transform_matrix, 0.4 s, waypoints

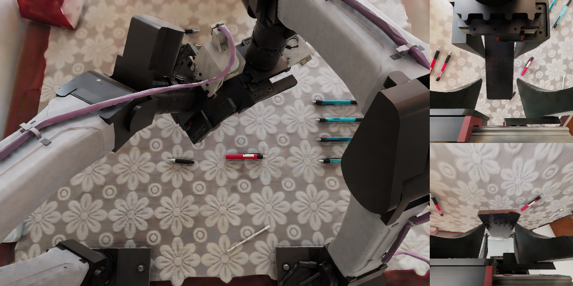R 337 -46 100, -9 11 -99, -87 -49 3, 72. L 303 15 112, 35 -61 -72, -86 -50 1, 86. Camera 85 -1 609, 28 -1 -96, -1 -100 0
right matrix: 0.485 -0.870 -0.090 0.337 -0.864 -0.493 0.108 -0.046 -0.138 0.026 -0.990 0.100; gripper: 0.072
left matrix: 0.366 -0.864 0.346 0.303 -0.617 -0.503 -0.606 0.015 0.697 0.008 -0.717 0.112; gripper: 0.086

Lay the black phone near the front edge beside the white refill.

right matrix: 0.484 -0.870 -0.096 0.336 -0.861 -0.493 0.124 -0.044 -0.155 0.023 -0.988 0.100; gripper: 0.031
left matrix: 0.370 -0.865 0.340 0.298 -0.619 -0.502 -0.604 0.024 0.693 0.013 -0.721 0.125; gripper: 0.087
